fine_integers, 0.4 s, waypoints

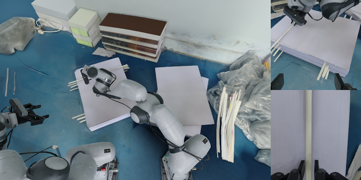R 672 364 123, 52 19 -83, 77 31 56, 21. L 249 573 355, 52 -50 -69, -70 -72 0, 89. Camera -86 21 1237, 47 0 -88, -1 -100 -1
67196,36414,12337,15252,22508,6736,2108,24904,57317,35471,24500,-9994,10479,8920

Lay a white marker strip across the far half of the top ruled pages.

66240,36602,15086,15330,22287,7091,3564,24907,57313,35463,24480,-9984,10487,8873
